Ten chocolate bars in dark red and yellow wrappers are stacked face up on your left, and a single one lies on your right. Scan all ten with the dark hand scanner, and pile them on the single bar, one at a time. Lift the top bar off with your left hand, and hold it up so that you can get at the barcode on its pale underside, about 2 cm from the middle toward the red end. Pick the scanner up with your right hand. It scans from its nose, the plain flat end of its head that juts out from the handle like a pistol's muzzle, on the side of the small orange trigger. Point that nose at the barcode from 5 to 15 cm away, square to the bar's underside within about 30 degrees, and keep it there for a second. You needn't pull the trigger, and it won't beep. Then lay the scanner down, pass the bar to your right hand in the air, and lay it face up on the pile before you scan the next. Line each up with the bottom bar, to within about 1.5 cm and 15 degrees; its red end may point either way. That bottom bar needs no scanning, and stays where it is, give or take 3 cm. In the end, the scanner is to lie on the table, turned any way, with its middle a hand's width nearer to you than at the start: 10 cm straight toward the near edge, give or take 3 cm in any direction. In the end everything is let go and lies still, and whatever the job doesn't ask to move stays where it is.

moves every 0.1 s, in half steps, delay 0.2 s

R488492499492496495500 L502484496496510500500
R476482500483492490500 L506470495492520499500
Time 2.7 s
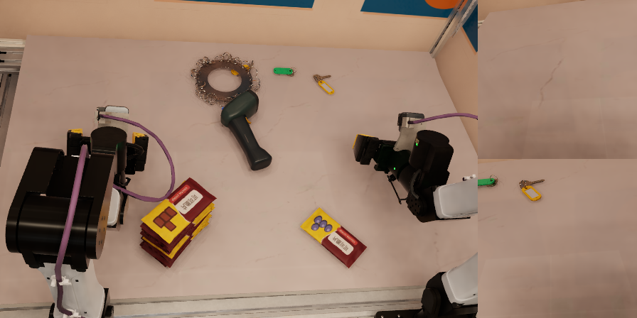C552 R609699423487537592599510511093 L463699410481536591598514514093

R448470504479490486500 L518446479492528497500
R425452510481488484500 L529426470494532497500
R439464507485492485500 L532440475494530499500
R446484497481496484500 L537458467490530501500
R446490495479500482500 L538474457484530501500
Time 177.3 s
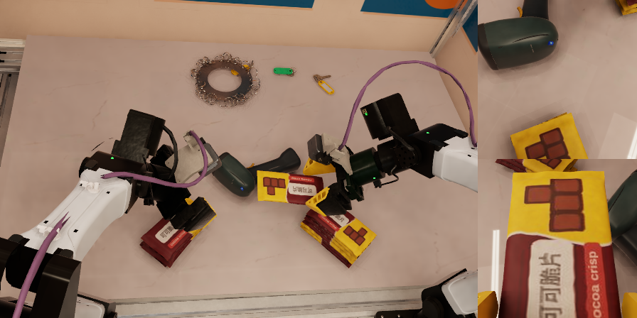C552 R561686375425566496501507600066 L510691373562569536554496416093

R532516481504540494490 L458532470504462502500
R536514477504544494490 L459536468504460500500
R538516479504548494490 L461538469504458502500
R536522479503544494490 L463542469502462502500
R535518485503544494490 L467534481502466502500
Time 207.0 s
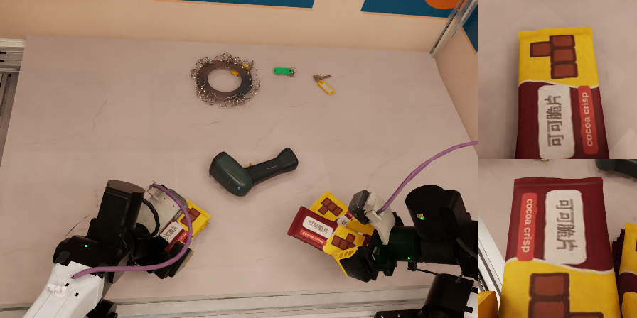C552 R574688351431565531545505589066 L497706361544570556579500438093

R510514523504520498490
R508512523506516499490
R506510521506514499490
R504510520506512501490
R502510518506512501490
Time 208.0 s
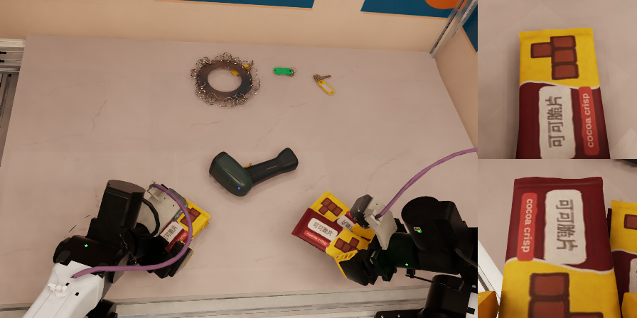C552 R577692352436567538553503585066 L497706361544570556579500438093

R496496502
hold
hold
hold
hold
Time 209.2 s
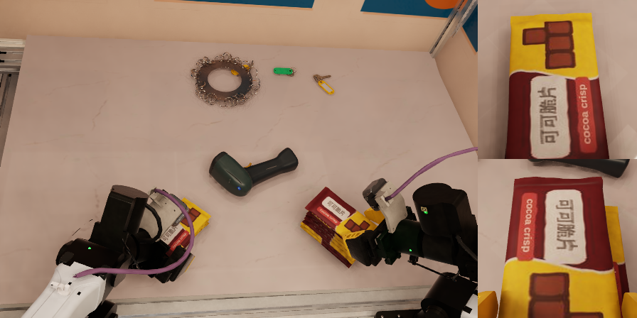C552 R584692362443565550567502574066 L498710360543572554579498439093

R507532509503496506490 L503508516506490499500
R494526499503492506490 L505506516506492499500
R488520497503490506490 L505504514508494499500
R488506497503490506490 L503498514508496499500
R491504493502490504490 L503494514508496499500
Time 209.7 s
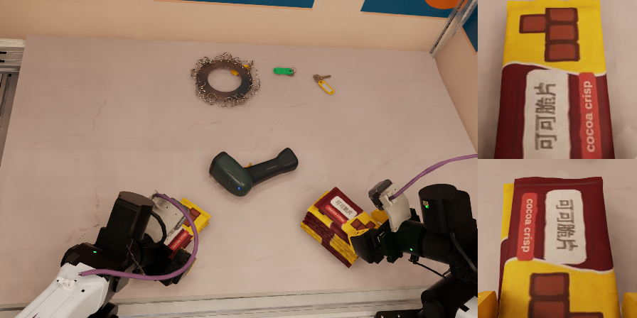C552 R589698367447566553572502570066 L498714360541573555582498442093

R493502491500490504490 L503490514508498499500
R491502489500490504490 L501490510506498501500
R491502489500490504490 L501492508
R491502489500490504490 L501492506
R493502491500492504490 L501492506
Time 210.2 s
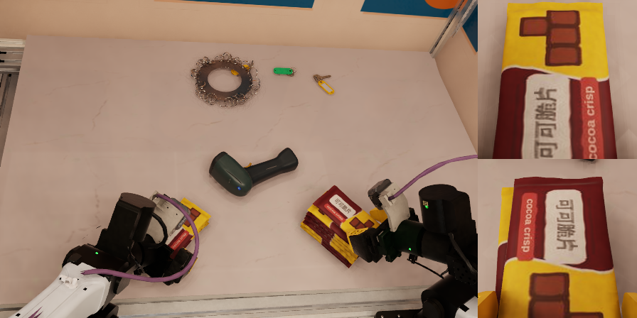C552 R588699367446564554571501570066 L498715361541572557582498443093

R495502494 L501494506504498498495
R496502496 L499494506504498498495
L500494504
hold
hold
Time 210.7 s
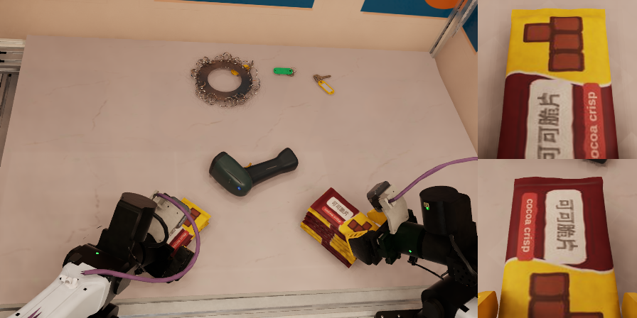C552 R587699366442563552569503573066 L498714362540571558582500443089

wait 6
L500504498498500500491
L500502498498500500491
L500502498498500500495
hold
hold
hold
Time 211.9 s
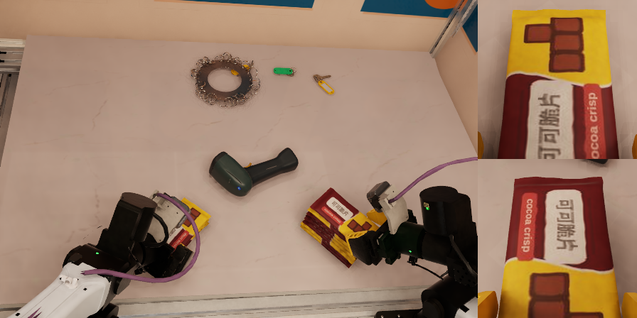C552 R587699366442563552568503573066 L498714362540571558583499444080

R502500500498502498528 L498500500500500500460
R502502500498502498528 L498502500500500502460
R502500500498502498524 L500502498500500502460
L500502498500502502460
L500500500500500500460
hold
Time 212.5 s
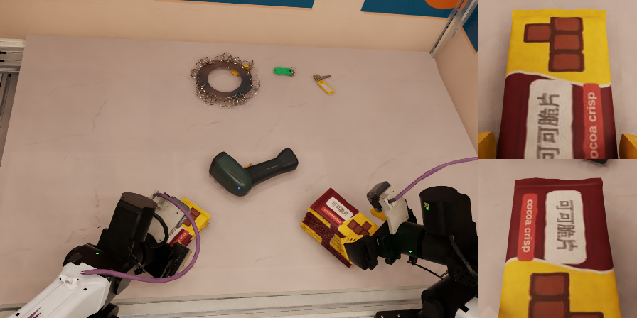C552 R587699366442563552569503573092 L498714362540571558583499444065

R502490500
R502480500
R502458504 L500484502
R499436506 L499470506
R488436519502490496500 L501450514495500492490
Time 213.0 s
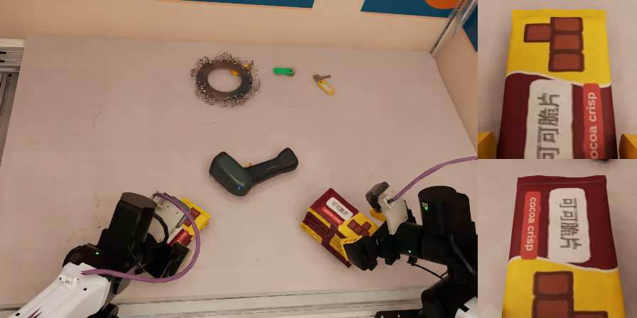C552 R587698366442564551568504573092 L498714362540571558583499444065

R480450526503482492500 L504430526492500481490
R469472535501468486500 L509414539489500467490
R457474538505456486500 L519412540487506459490
R446468546511448491478 L525422534482510454490
R440464549517442493478 L529422533482512450490
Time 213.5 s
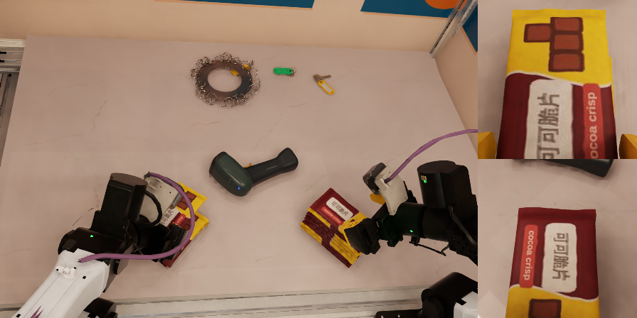C552 R585692370444570545564502577092 L496705366542570558586491449065

R439466551518442496489 L531416537483512446490
R439470551516442495500 L531412539485510444490
R441474551516442495500 L529410541485508444490
R443476551516442495500 L529410541485508442490
R446484548514442495500 L527414540483508442490
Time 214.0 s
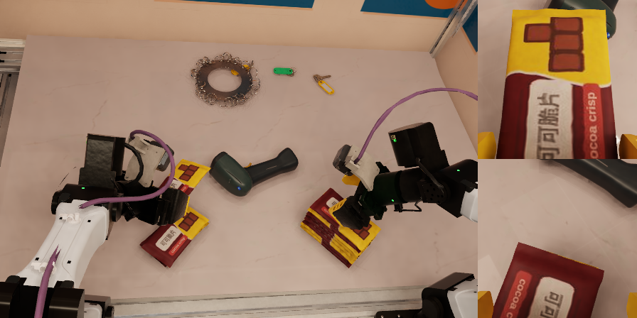C552 R576692379442577527539497592071 L498695375559564550580463453066

R450490544511442493500 L525414540481506442490
R453494538507442493500 L522412542481506442490
R455500530503442490500 L520410546483506442490
R458508522499442488500 L518412550483506442490
R460512519497442486500 L518410552485506442490
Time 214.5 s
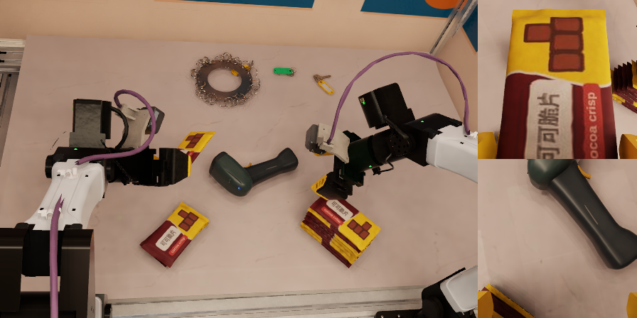C552 R566692392442580514508488599071 L500684384574550544566436461066

R461516515495442486500 L516414552490506449490
R461518509493442485500 L512420549494506455490
R476514494491456489500 L509434535499506466490
R483516488489460489500 L504448522504506476490
R489516485489464489500 L503458510505506484490
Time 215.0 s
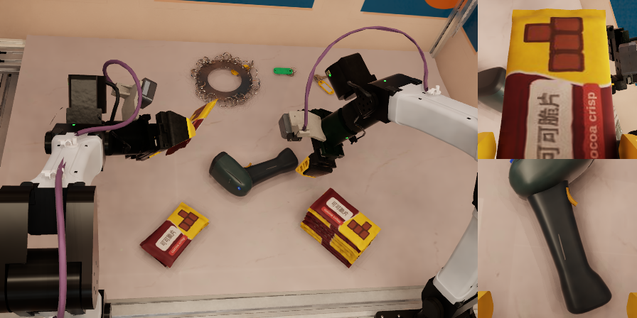C552 R557694403447585501477485596071 L503675393585534541547416473066

R485516491489466489500 L501466508507508489490
R491518487489472491500 L501470506509508491490
R498520482487476491500 L501470506509508493490
R502518482487480491500 L501476506508506495490
R499518484487482491500 L502484504506504497490
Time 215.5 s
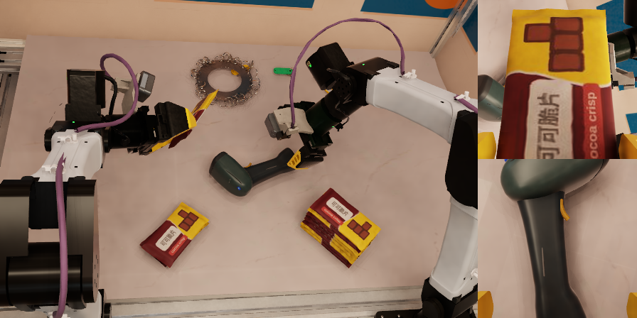C552 R553696406452587493460485591071 L503672394587529540541413474066

R499520484489484491500 L500494500
R501520484489484491500
R503520484489486491500
R505516484489488493500
R508512481489490493500
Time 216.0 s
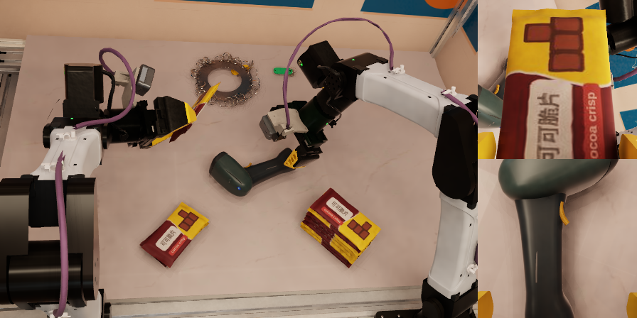C552 R551698408454588490453486587071 L504669395589526539539413469066

R510510477489492493500
R510508477489494493500
R510510479487494493500
R510510479486496495500
R510508481488496495500
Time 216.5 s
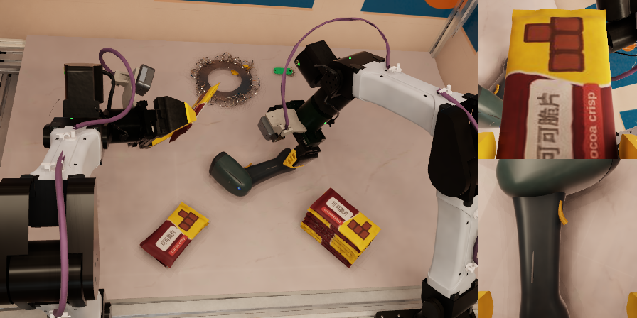C552 R550699408456589489451486586071 L503669395589525539538413469066

R508506481490498497500
R505504486492498497500
R501502492
hold
hold
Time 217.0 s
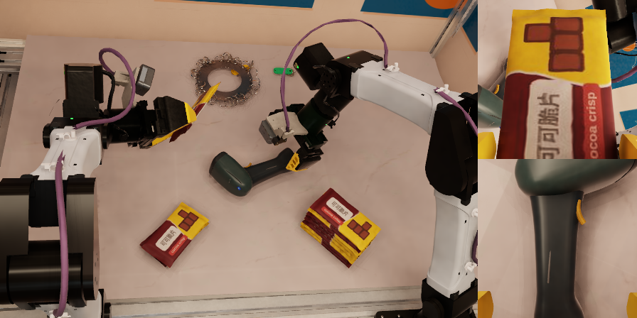C552 R552700406459590484449492585071 L503669395589525539538413469066

R496496500
R496496502
R496496502
R496496500
hold
hold
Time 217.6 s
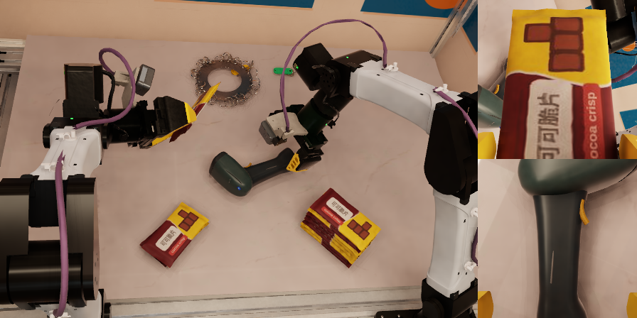C552 R552700406459590483449493585071 L503669395589525539538413469066

hold
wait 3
R494520499
R490538499
R484560497
R482576496
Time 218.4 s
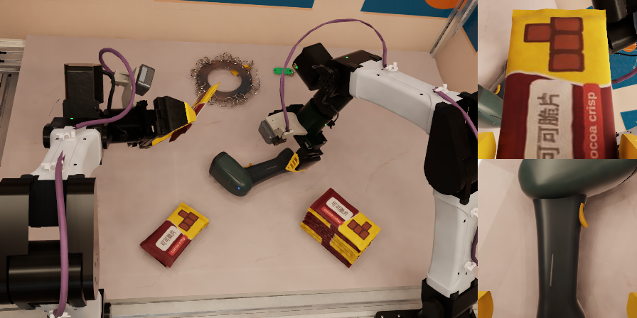C552 R551700406458589483448492585071 L503669395588526539539413470066

R482582500
R479578506504504502500
R483562511506506503500
R487548513506506503500
R491530513506506503500
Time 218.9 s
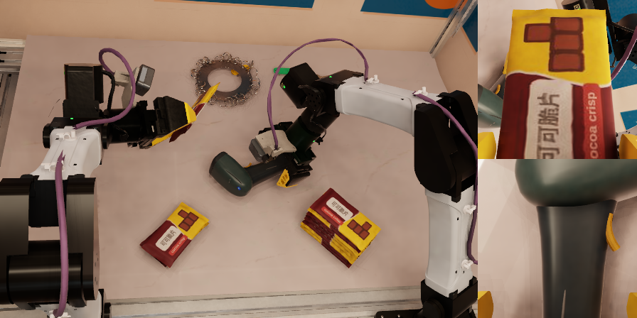C552 R549713403460589480447495585071 L503669395588526539539413470066

R495520512504504502500
R499516508502504500494
R502516504500504500494
R502516504
R502516504
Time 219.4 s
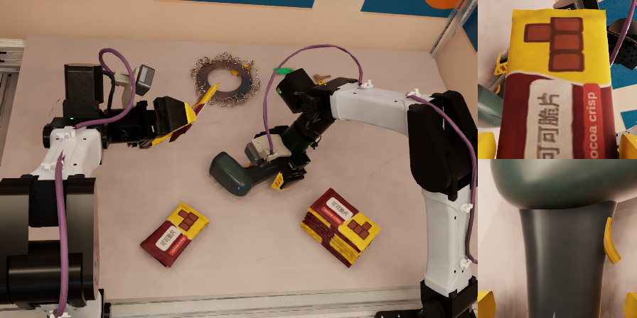C552 R547716404458589482448492585067 L503669395588526539539413470066

R502514502
R502510502
R502504502502502500494
R502500502502500500494
hold
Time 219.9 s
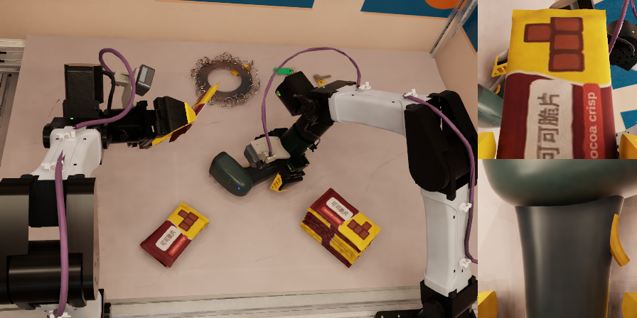C552 R547718404458589482449493585065 L503669395588526539539413470066

R502496504
R502496504
R502496502
R500496502502500500494
R500496502502500500494
R502496502
R502496502
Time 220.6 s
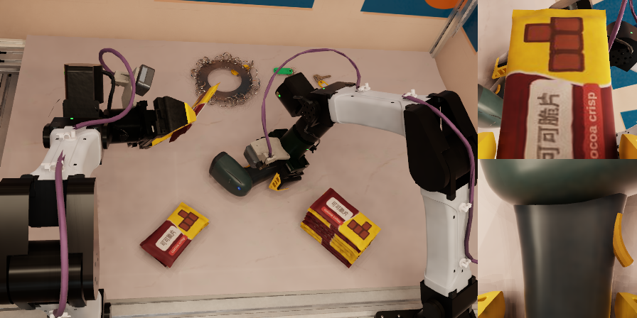C552 R547718404458589483449492586057 L503669395588526539539413470066

R500496502
R500496500
R500496502500500500460
R502496502500500500460
R502496500500500498463
R500496500500500498462
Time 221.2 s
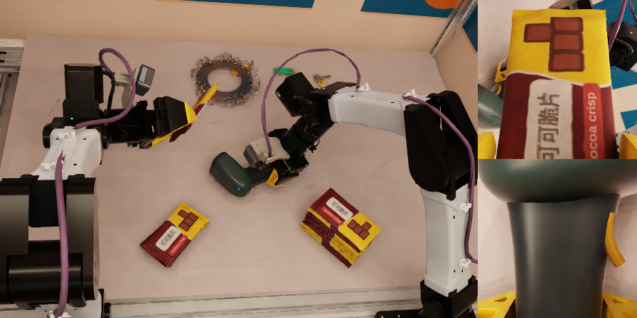C552 R547718404458589483449492586039 L503669395588526539539413470066

R500496500500500500462
R502480500
R502464496
R503436488506494504490
R504408480513488511490
R504384474522480520490
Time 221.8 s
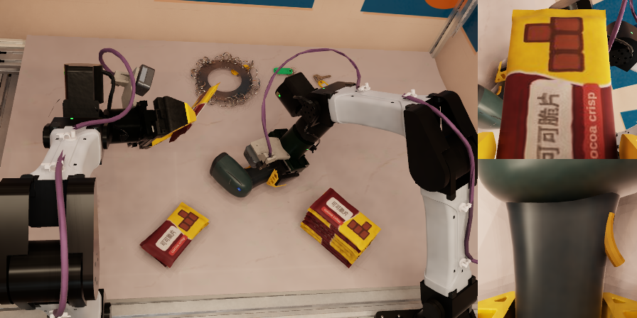C552 R547718404458589482449493586039 L503669395588526539539413470066

R505374466528476526490
R506382456528472528490
R502392450525468530490
R498410454524470530490
R494420457520472528490
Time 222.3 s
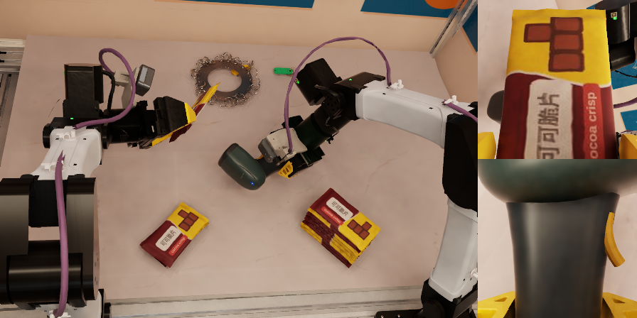C552 R550701400452587490442477578039 L503669395588526539539413470066

R490442471514478523490
R488460481508484519490
R489474485503490514490
R489478487501492512490
R487474489501494512490
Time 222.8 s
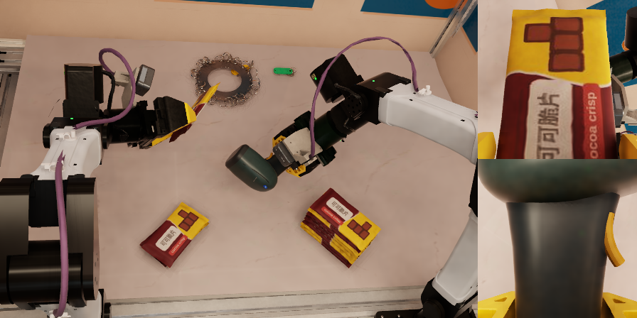C552 R551692395446584492436465568039 L503669395588526539539413470066

R487474489501494512490
R489476491501496512490
R492480495503496510490
R496488498501498506490
R496496502
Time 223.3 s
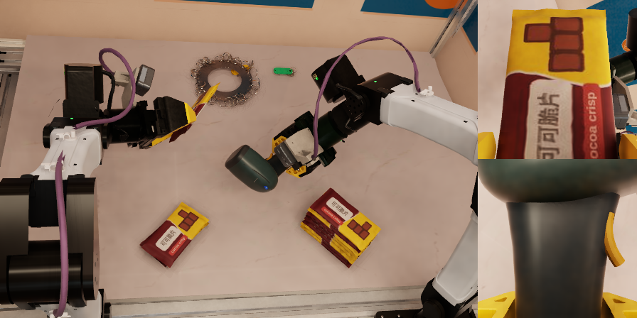C552 R550690394443582491436463567039 L503669395588526539539413470066

R498502504
R498502504
R499502506
R499502506
R500502504
R498502504
hold
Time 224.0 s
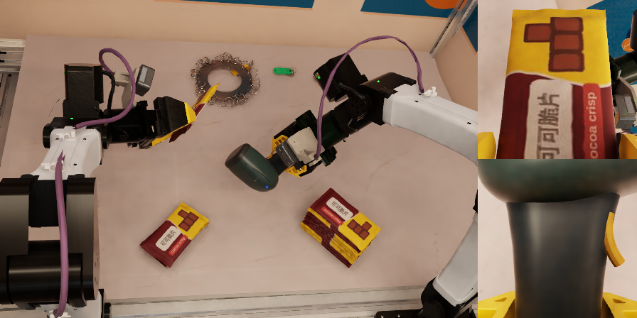C552 R549689393442581490436462566039 L503669395588526539539413470066

hold
hold
hold
hold
hold
hold
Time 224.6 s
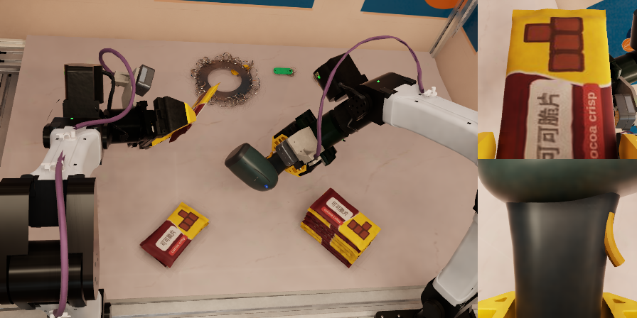C552 R549689393442581491436461566039 L503669395588526539539413470066

hold
hold
hold
hold
hold
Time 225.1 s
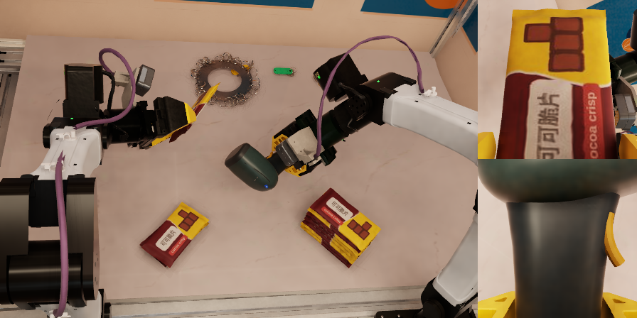C552 R549689393442581491436461566039 L503669395588526539539413470066

hold
R499516510495506494490
R498530518489512489490
R499554530485516485490
R503572538482520480490
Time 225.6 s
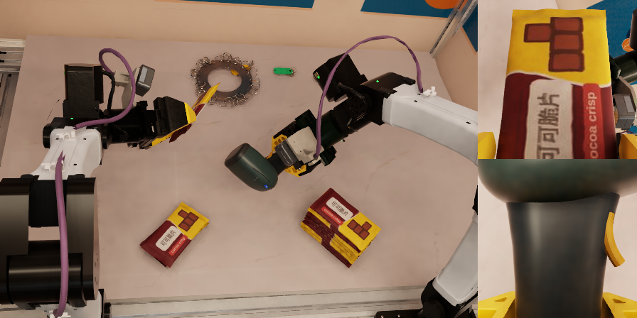C552 R549689394442581490436462567039 L503669395588526539539413470066

R505556531487516483490
R505558537489518483490
R507558541489520483490
R507544537493518487490
R509560535489518485490
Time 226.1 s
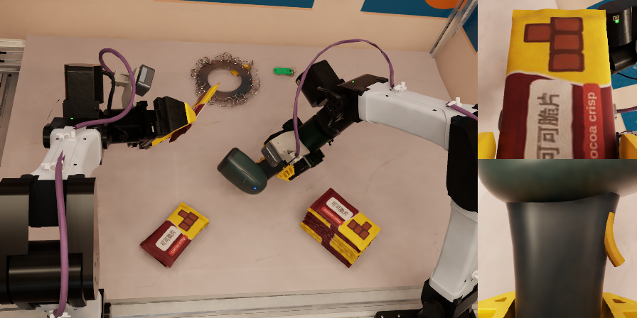C552 R548701398448584485438475574039 L503669395588526539539413470066

R511568533487520483490
R508554529489516485490
R510552523487518483490
R513544517488520481490
R511536515489516485490
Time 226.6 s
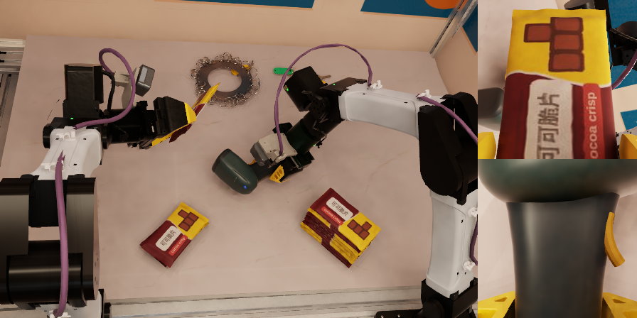C552 R547713403453587483443484580039 L503669395588526539539413470066

R515536507491512487490
R516526501495508490490 L508508499505506506490
R516516501497506492490 L516518499513512511490
R514512501497506492490 L522528500520520520490
R514512499497506492490 L528534500526526526490
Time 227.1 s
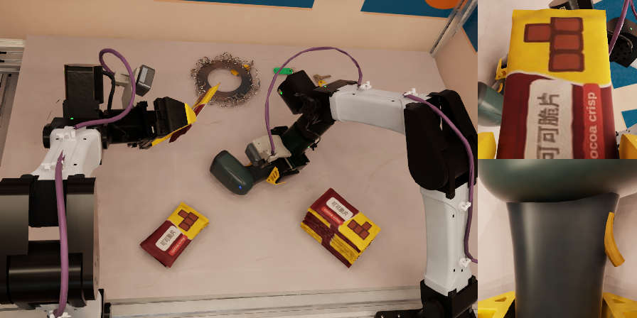C552 R547718405456588482446490584039 L503669395588526539540414468066

R516512499497506492533 L532530503533530531490
R516512499497504492533 L532522503539530533490
R516500499497504492528 L532522503539532533490
R516488499497502494500 L532524503537532533490
R522462500499502494500 L534526505537532533490
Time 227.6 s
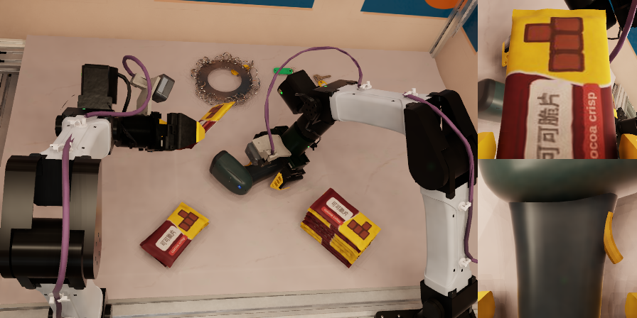C552 R547718406456588483448490585070 L508676394589535530545427450066

R532438497497502494500 L536526503537532533490
R541418489492504497500 L534522505533530531490
R543396486490508505500 L530516507532528529490
R540390483489508509500 L525512508528524524490
R532384475487510517523 L526510506526522524490
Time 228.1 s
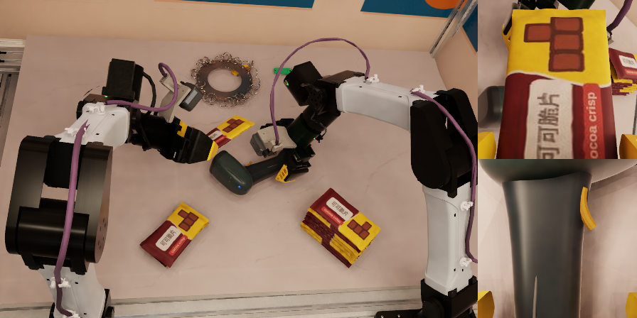C552 R550713409456588483451492587070 L514682395586546521545449427066

R527384468480510520523 L530510507524522524490
R523392462478510522512 L527508508522522522490
R518388459478512524500 L529508509522522522490
R516384455476514526500 L529508509524522524490
R510386455478512524500 L528508506522520522490
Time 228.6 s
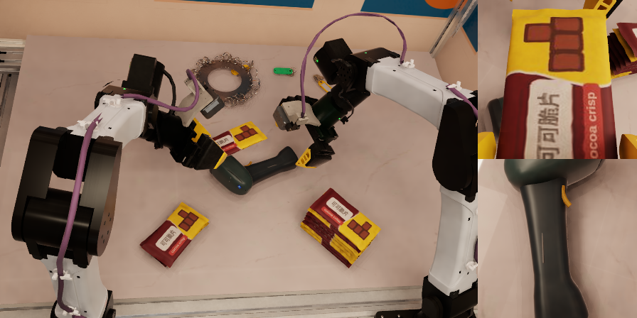C552 R557696410447583483459492591092 L519685395582555517540468414066

R486388449476516528500 L531506509524522524490
R463396439473518530500 L533506513526524526490
R463418441476514526500 L529502513520520522490
R451452444476512524500 L531502511518518520490
R442484451478512522500 L529502511516516519490
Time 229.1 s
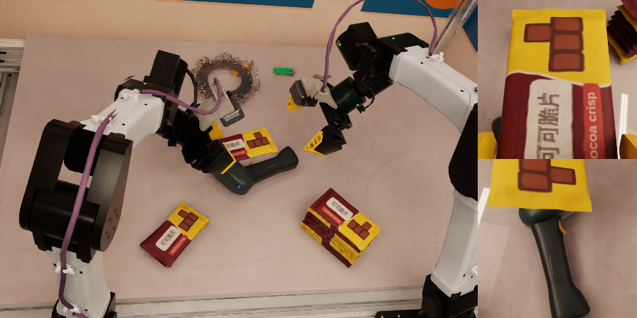C552 R556681407435574483471497596092 L524686396576564515531486406066

R451498462482508519500 L527502508513512515490
R456498472491506515500 L519498508507508509490
R461492483499502514500 L507498507504502504490
R469488481501500512500 L505496506
R472490479503498510500 L507496507
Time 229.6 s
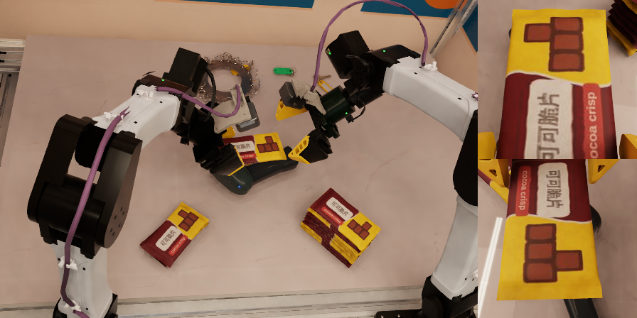C552 R549682402429567480479507598092 L528687397571569515523497403066

R474492480501496510500 L507494507
R476494478501496510500 L507494507
R478492478501496508500 L506496503
R480496478501496508500
R480496478501496508500
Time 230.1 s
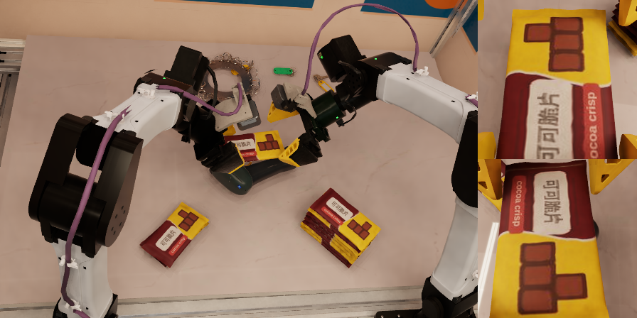C552 R545684402427566481480506598092 L528687398571569516523498403066

R480498478501496506500
R480498478499496506500
R484496481499496506500
R488496481500496504500
R492496481500496504500
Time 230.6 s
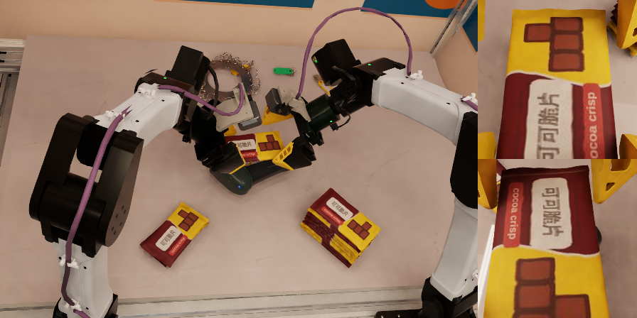C552 R543685401426565482480505598092 L529687398571569515523498403066

R494496479500496504500
R494496479500496504500
R494496479500494504500
R493490483500496504500
R495484490502496504500
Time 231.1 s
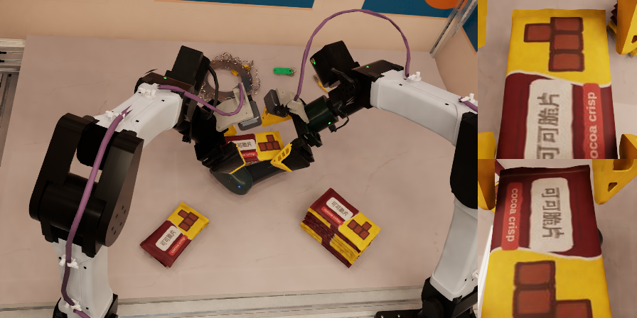C552 R542687400427565481480506598092 L529687398571569515523498403066

R499484494
R500486496
R500492496
R500496498
hold
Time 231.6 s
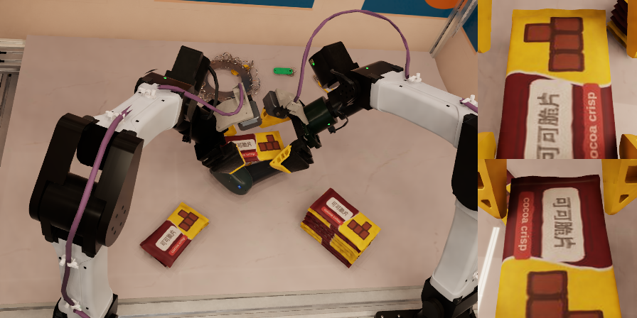C552 R542685399426564480479505598092 L529687398571569515523498403066

hold
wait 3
R502502498500500500460
R502502498500500500460
R500502498500500500460
R500502500500500500460
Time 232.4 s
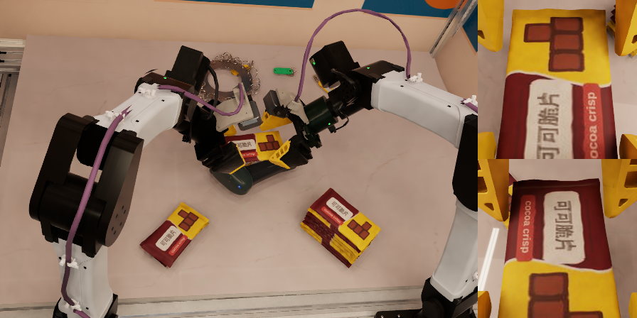C552 R541685399425564480478505598070 L529687398571569515523498403066

R500502500500500500460
R500502500500500500460
R502502500 L500500500500500500529
L498498500500500500529
R506502499 L486494495500500500525
